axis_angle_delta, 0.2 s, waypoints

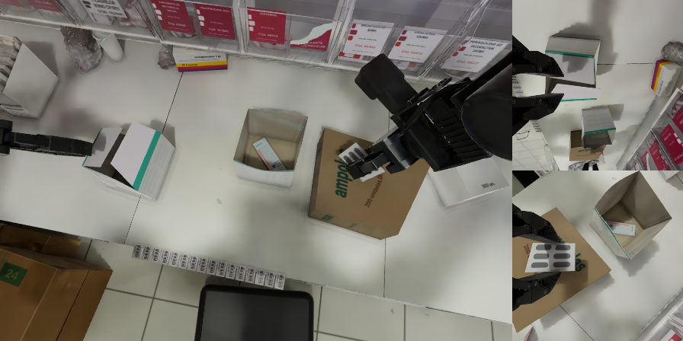R 425 -186 162, 15 14 -98, 68 -73 0, 49. L 394 368 182, 23 -63 -74, -14 -77 62, 28. Camera 193 -1 704, 34 4 -94, 9 -100 -1

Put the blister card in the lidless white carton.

right position: 0.3 0.6 0.2; rotation: 0.44 0.90 -0.06 0.1; gripper: 3.8
left position: 0.0 -0.1 0.0; rotation: -0.16 -0.43 -0.89 0.5
